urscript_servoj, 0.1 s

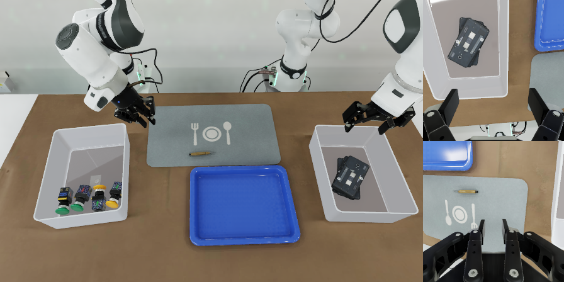R joints 5 -10 8 -132 28 124 -4, 468 -207 169, -1 38 -92, 3 -92 -38, 30. L joints -10 12 6 -84 -2 91 5, 601 399 281, -10 -1 -100, -10 -99 2, 88. Camera 1037 -33 853, -58 3 -81, 3 100 2
servoj([0.0855, -0.1833, 0.1462, -2.3038, 0.4957, 2.1665, -0.0618]) # right
rq_move(168) # right
servoj([-0.1666, 0.2023, 0.0991, -1.4707, -0.0334, 1.5930, 0.0861]) # left
rq_move(0) # left

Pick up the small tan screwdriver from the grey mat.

servoj([0.0913, -0.1724, 0.1380, -2.2725, 0.5337, 2.1228, -0.1055]) # right
rq_move(167) # right
